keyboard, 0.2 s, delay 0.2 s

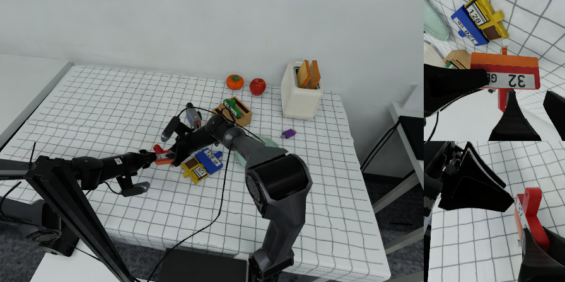R -127 631 450, -68 72 15, 30 10 95, 14. L -200 632 431, 40 64 65, -88 47 7, 36. Camera 766, 0 78 62, 100 -1 0

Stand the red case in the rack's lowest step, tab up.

R> d15 r12 w17 i5 e6 l2 x14 L> d6 w18 k4 q4 l3
